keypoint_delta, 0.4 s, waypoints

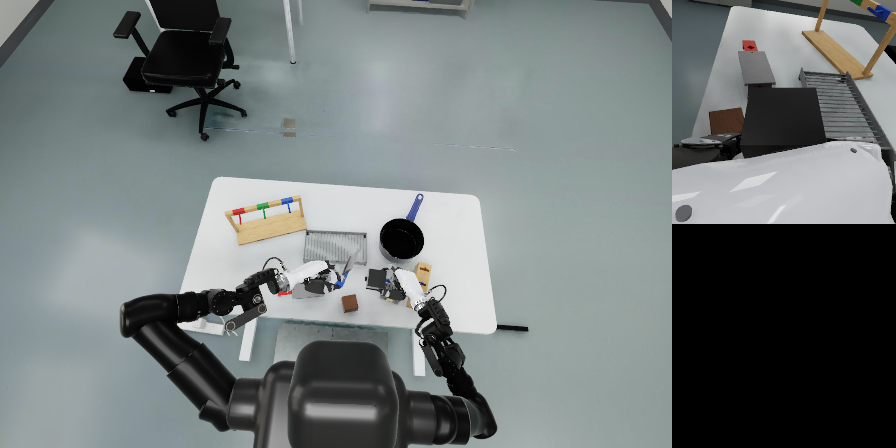R 175 1044 293, -88 43 22, 16 -17 97, 59, tips -52 97 196, -53 188 184, -63 128 153, -84 130 144, -104 131 134. L 25 910 241, 92 18 -36, 36 6 93, 10, tips 38 132 190, 45 175 196, 56 130 159, 76 134 150, 96 137 141. Camera 1147, 2 90 43, 100 -2 0

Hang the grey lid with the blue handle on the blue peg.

R500500500507493544493508456t500500500i500500500 L491474516509430552525425570t500500500
